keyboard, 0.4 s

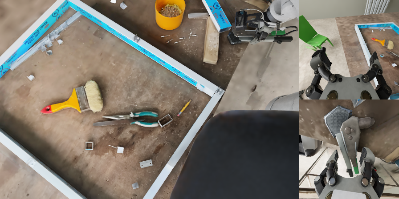R 416 923 586, -17 98 8, 14 -6 99, 69. L -366 686 -157, -68 27 68, 70 -4 71, 121. Camera 945, 0 95 32, 100 0 0

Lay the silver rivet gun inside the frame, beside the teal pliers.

R> d1 x1
